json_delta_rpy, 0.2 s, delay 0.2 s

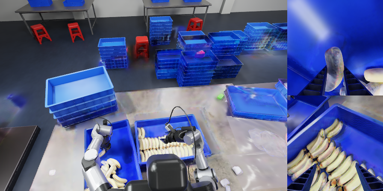R 473 -120 173, 47 60 -65, 72 -69 -11, 80. L 447 379 36, -10 12 -99, -45 -89 -6, 32. Camera -111 71 1253, 70 -4 -71, -7 -100 -1

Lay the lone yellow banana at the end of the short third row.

{"left": {"position": {"x": -0.3, "y": 0.1, "z": -0.2}, "grip": 0.13}}
